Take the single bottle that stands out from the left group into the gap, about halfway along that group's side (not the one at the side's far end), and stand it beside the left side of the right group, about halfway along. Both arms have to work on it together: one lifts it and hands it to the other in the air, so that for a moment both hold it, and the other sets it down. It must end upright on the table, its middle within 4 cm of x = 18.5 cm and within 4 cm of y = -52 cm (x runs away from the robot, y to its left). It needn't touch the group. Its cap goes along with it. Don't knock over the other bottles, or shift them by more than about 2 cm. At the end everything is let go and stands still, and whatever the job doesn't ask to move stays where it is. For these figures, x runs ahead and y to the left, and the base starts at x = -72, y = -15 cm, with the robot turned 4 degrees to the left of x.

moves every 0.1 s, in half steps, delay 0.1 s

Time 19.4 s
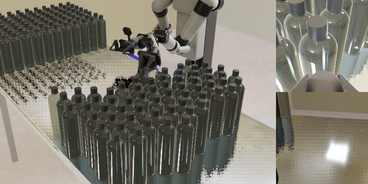C528 R468677691440499420420500560089e541680803 L502657574461534414409500541025e556666685

hold
hold
L496486504500502500490
L491476510
R501496493499498501500 L482464527500508500490
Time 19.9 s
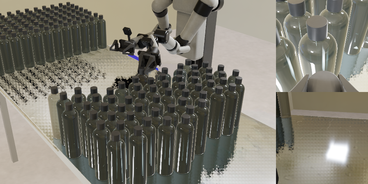C528 R468677691440499420420500560089e542681802 L502657575461535415409500541025e556666686

R501496487e516508482 L471450541499514501490
R499494477501494501500e510512474 L454446566497526503490
R500490467499492499500 L448450582496532502490
R498490460500490500500 L440462597496538502490
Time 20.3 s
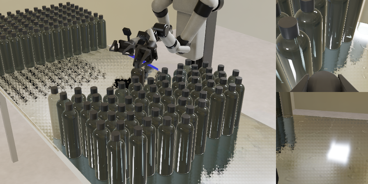C528 R468677688443499418418500557089e541682799 L493651587448537423417499555025e558668686

R497488455499488501500 L438472603496542502490
R496486453499486501500 L436474609496544502490
R496486453499488501500 L437474610496542502490
R496486453499488501500 L437474610497542503490
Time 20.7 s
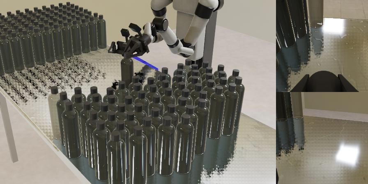C528 R467676679449499414414499551089e536683794 L480650609428537441437500577025e563672687

R500488452500488500500 L436474611497544503490
R497488452500488500500 L436474611497544503490
R497484452499488501500 L436474611496544504490
R498486458499488501500 L439468601496540504490
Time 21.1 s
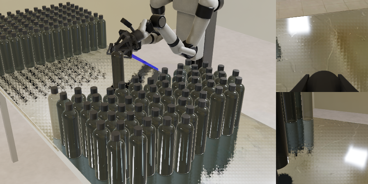C528 R466675670456499410410499544089e531683789 L467649631414537466463498593025e566673685

R499488462500490500500 L446470591496536504490
R500492470500492500500 L459474568496526504490
R501490474499494499500 L468476554496522504490
R502492483 L479478532497514503490
